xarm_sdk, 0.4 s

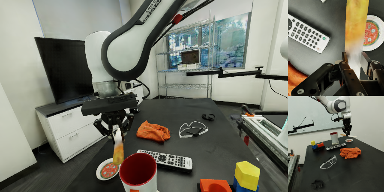R 636 143 103, 0 3 -100, 90 44 1, 29. Camera 425 455 360, 28 -92 -28, -96 -25 -12
arm.set_servo_cartesian([636.4, 143.1, 102.7, 179.2, -1.7, 115.8])
arm.set_gripper_position(281)

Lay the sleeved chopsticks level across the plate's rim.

arm.set_servo_cartesian([665.5, 191.5, 64.8, 179.9, -0.2, 115.3])
arm.set_gripper_position(1)
